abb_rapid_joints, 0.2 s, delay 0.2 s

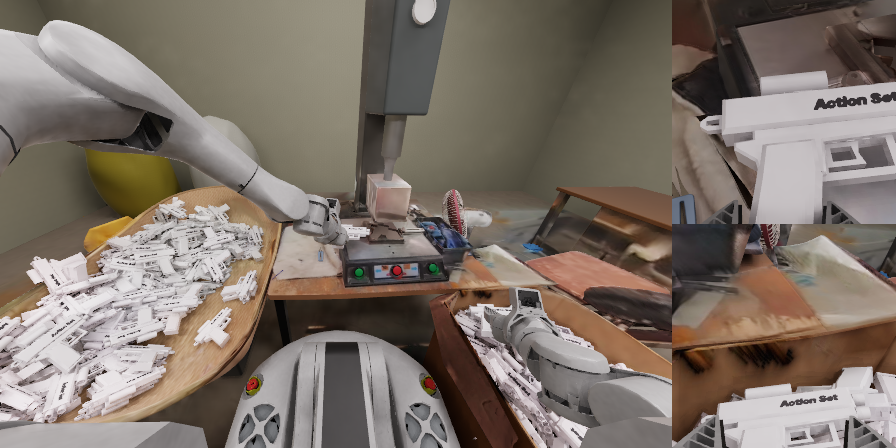R joints -109 -14 21 -154 38 -62 -41, 252 -453 83, 71 -46 -54, -39 -89 24, 65. L joints -48 20 143 -109 -143 -14 34, 521 5 143, 70 -21 -68, -27 -96 2, 42. Base. Camera -127 25 581, 87 -1 -49, -1 -100 1
T_ROB_R: MoveAbsJ [-109.4,-14.5,20.9,-154.3,38.4,-61.9,-41.1], vmax, fine, tool0;
T_ROB_R: g_MoveTo 64.5;
T_ROB_L: MoveAbsJ [-48.1,20.2,142.7,-109.1,-142.9,-14.2,34.2], vmax, fine, tool0;
T_ROB_L: g_MoveTo 42.1;
Set_base [0.0,0.0,0.0];

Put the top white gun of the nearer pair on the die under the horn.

T_ROB_R: g_MoveTo 65.5;
T_ROB_L: MoveAbsJ [-44.1,17.2,139.3,-101.1,-139.5,-9.4,30.7], vmax, fine, tool0;
T_ROB_L: g_MoveTo 0.0;
Set_base [-0.1,0.0,0.0];
